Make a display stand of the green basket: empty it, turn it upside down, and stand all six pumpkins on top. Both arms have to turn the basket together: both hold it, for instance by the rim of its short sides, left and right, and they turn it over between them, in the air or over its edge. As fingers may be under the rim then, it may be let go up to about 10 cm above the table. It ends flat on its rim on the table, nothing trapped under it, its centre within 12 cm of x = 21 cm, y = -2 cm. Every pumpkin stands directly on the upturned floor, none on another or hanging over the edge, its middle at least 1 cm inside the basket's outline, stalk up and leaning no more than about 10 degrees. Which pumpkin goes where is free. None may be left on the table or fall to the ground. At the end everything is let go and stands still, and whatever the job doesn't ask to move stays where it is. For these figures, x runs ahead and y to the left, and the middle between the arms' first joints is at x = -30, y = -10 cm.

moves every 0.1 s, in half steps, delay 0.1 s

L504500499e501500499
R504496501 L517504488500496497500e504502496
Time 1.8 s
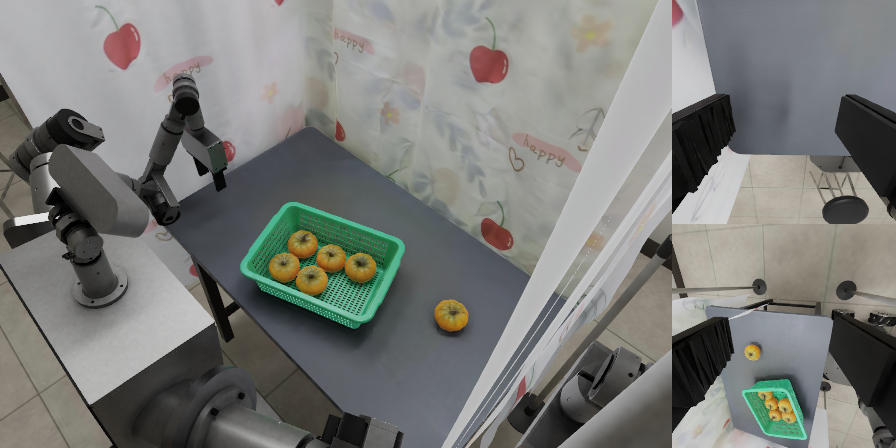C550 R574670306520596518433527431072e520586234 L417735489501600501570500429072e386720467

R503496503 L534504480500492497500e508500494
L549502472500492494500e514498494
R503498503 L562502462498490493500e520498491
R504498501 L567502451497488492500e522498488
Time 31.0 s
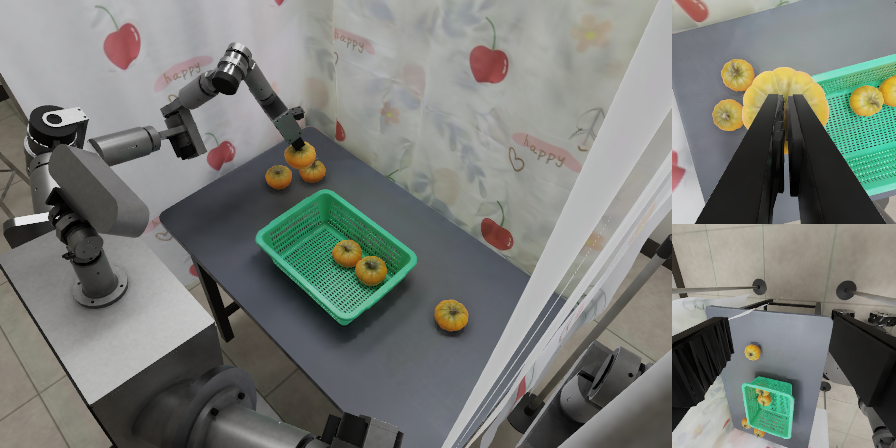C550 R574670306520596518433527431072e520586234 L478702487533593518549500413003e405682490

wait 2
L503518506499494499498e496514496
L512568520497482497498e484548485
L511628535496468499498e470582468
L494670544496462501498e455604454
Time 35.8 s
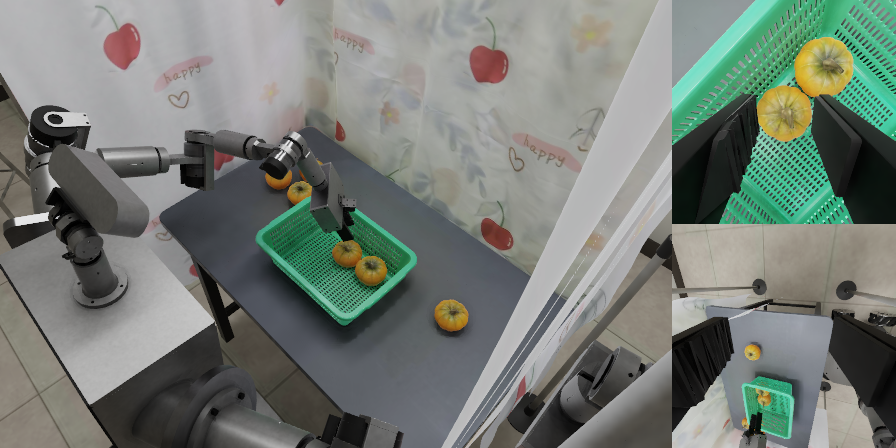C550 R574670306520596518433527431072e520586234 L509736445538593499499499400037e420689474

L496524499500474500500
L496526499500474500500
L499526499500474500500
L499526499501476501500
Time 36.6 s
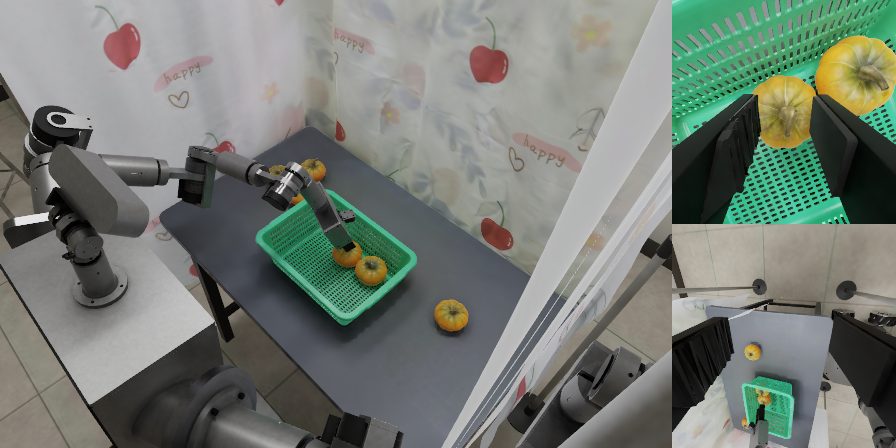C550 R574670306520596518433527431072e520586234 L509746444535593513536500407035e421695467

L500514500500498500465
L499506499500500500465
L500502500500500500490
hold
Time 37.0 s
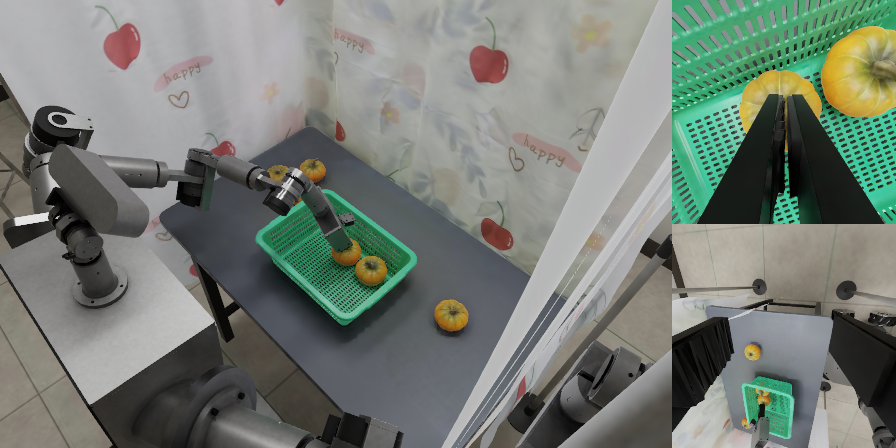C550 R574670306520596518433527431072e520586234 L508749445535593514537500407003e421696466

hold
hold
L500456500
L500410500
L503394511
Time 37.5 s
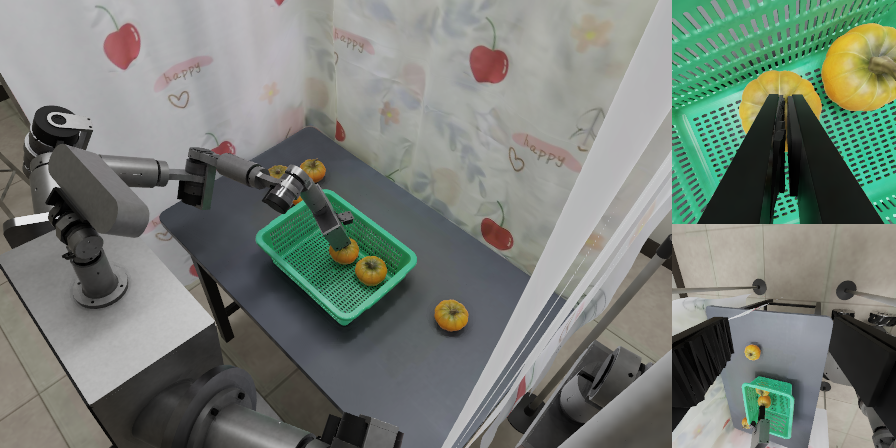C550 R574670306520596518433527431072e520586234 L508744444534593514537501407003e422695466

L500398525
L497414552
L496428574
L493436585
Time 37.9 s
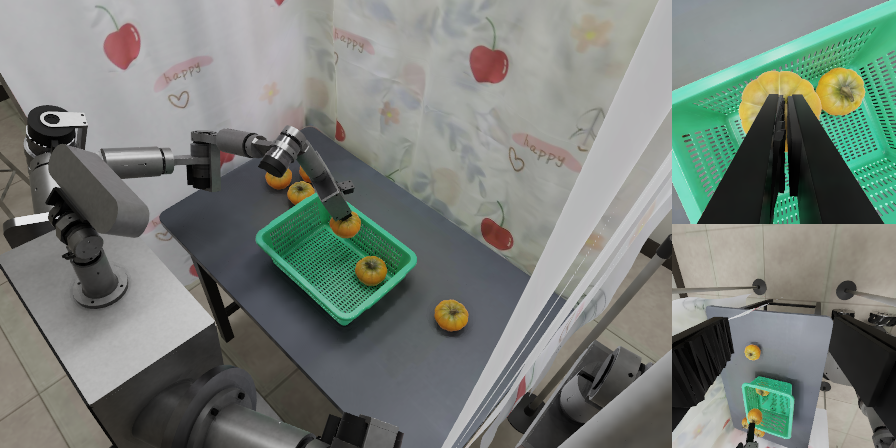C550 R574670306520596518433527431072e520586234 L507724452535593514537500407003e424685471

L492438586
L492438586
L490438585
L490438585
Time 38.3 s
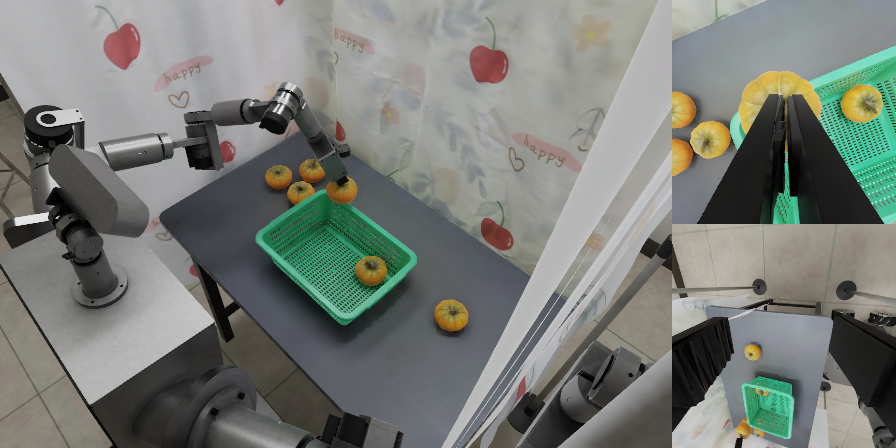C550 R574670306520596518433527431072e520586234 L505712470535593514537500407003e421678480

L492438586
L495462551
L499488513
hold
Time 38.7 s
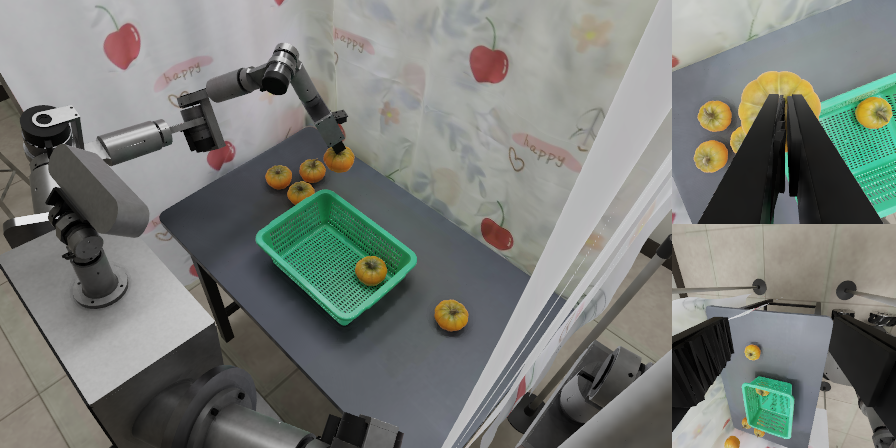C550 R574670306520596518433527431072e520586234 L504702484535593515538500407003e419671485

hold
hold
L505524515497492500499e497512497
L515588551496472499499e491544492
L510660588496452499499e480578483
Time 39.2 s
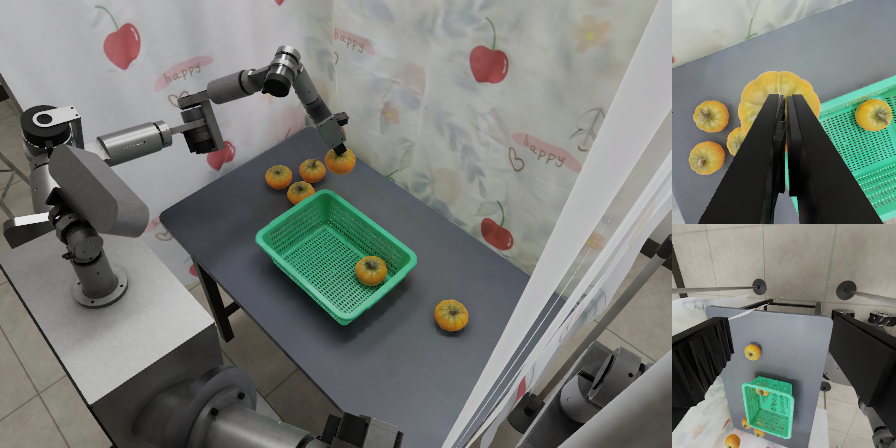C550 R574670306520596518433527431072e520586234 L505706486535592515542498409002e418674484

L486704604497444503499e471594475
L464698595503452506499e470586474
L461638560503472506499e476558482
L479558522501490504499e489524492
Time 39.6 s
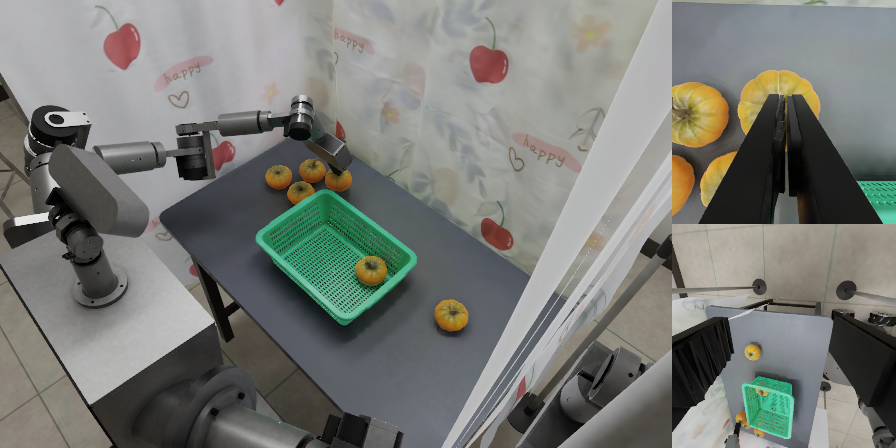C550 R574670306520596518433527431072e520586234 L502744506527593526571499430002e414689480

L496510504
hold
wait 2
L500510500
L500520500
